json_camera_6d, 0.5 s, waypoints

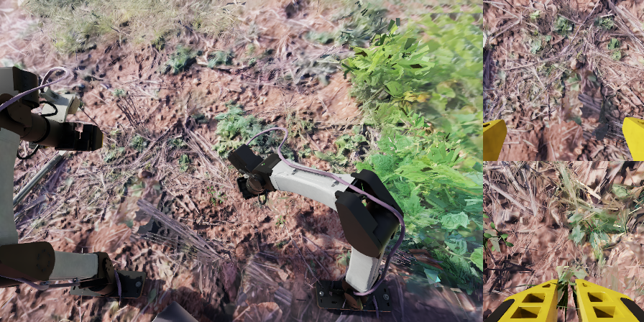R 33 89 875, -11 24 96, 95 -26 17, 13. L -414 -51 679, 1 10 99, 100 2 -1, 94. Camera 880, 0 -56 -83
{"right": {"position": [0.033, 0.089, 0.875], "rotation": [-0.290, -0.936, 0.200, 0.951, -0.258, 0.172], "gripper": 0.013}, "left": {"position": [-0.414, -0.051, 0.679], "rotation": [0.025, -0.994, 0.102, 1.000, 0.024, -0.013], "gripper": 0.094}}

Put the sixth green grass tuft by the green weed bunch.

{"right": {"position": [-0.106, 0.116, 0.865], "rotation": [-0.484, -0.875, 0.029, 0.841, -0.455, 0.293], "gripper": 0.000}, "left": {"position": [-0.414, -0.051, 0.679], "rotation": [0.025, -0.994, 0.102, 1.000, 0.024, -0.013], "gripper": 0.094}}
